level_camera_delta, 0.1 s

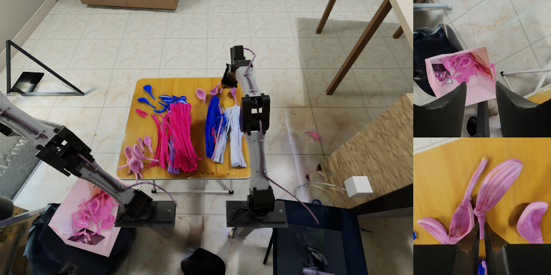R 67 863 794, -24 81 54, 90 39 -18, 5. L -646 641 411, -44 86 26, 50 0 86, 35. Camera 914, -2 87 50, 100 2 0

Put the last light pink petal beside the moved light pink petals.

R500517500497501499496 L500500500500500500501
